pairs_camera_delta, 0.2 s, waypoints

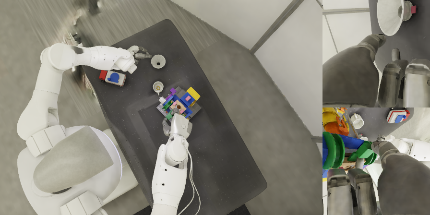R 37 42 1023, -28 -19 94, -74 66 -9, 27, tips -48 -79 195, -44 -112 194, -23 -77 97, -4 -81 91, 15 -88 82. L -71 -307 1319, 82 13 55, -42 -51 75, 25, tips -43 81 196, -42 115 196, -21 75 100, -1 76 94, 18 83 84. Camera 1322, 0 -16 -99

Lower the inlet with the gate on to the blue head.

R: position x=+0 y=+0 z=+0 grip=+1 | L: position x=+0 y=+0 z=+0 grip=-1 index index_x=+0 index_y=+0 index_z=+0
